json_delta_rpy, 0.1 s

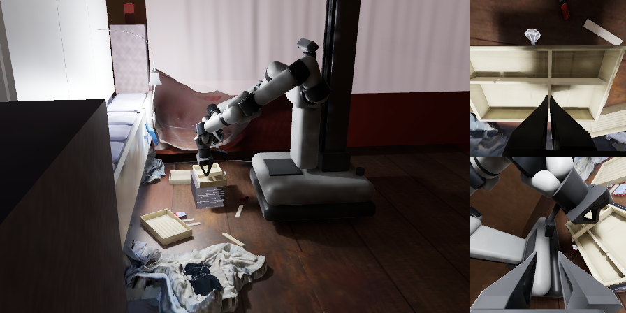R 359 -195 252, -28 93 -22, 55 -3 -84, 36. L 429 -89 140, -7 -1 -100, -12 99 0, 3. Camera 514 1790 913, -11 -93 -34, -99 12 0

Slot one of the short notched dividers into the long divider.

{"right": {"grip": 0.42}, "left": {"position": {"x": 0.8, "y": -0.3, "z": 0.0}, "grip": 0.01}}
